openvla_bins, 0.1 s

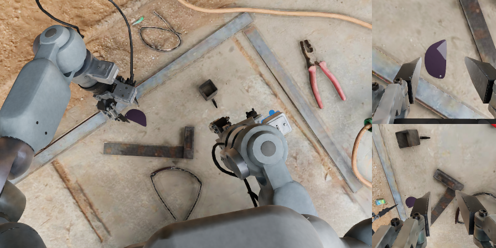R 66 23 1295, -23 -7 97, 47 87 17, 31. L -135 -30 1417, 40 41 82, -36 89 -27, 51. Camera 1451, 0 -17 -99

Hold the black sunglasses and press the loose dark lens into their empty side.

129 128 129 128 129 130 71 128 128 131 127 127 129 126
